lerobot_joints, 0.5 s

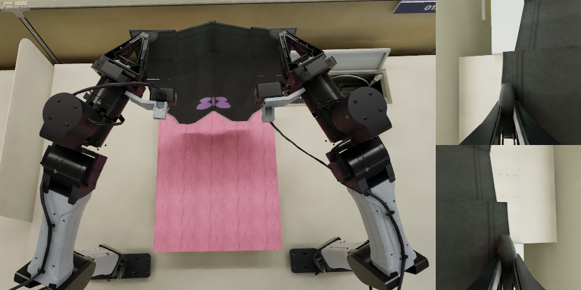R joints 27 86 120 -24 -3 -96, 365 -117 611, 86 49 16, -20 2 98, 11. L joints -24 86 120 -24 6 95, 367 125 614, 85 -50 17, 20 1 -98, 12. Camera 9 8 1126, 31 -1 -95, -3 -100 0
{"right_j1.pos": 26.5, "right_j2.pos": 86.2, "right_j3.pos": 119.6, "right_j4.pos": -23.9, "right_j5.pos": -3.2, "right_j6.pos": -95.7, "right_grip.pos": 12, "left_j1.pos": -24.4, "left_j2.pos": 86.4, "left_j3.pos": 120.2, "left_j4.pos": -24.2, "left_j5.pos": 6.3, "left_j6.pos": 95.1, "left_grip.pos": 12}

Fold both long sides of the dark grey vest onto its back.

{"right_j1.pos": 26.5, "right_j2.pos": 86.4, "right_j3.pos": 119.6, "right_j4.pos": -23.9, "right_j5.pos": -3.2, "right_j6.pos": -95.7, "right_grip.pos": 0, "left_j1.pos": -24.4, "left_j2.pos": 86.6, "left_j3.pos": 120.2, "left_j4.pos": -24.2, "left_j5.pos": 6.3, "left_j6.pos": 95.1, "left_grip.pos": 0}
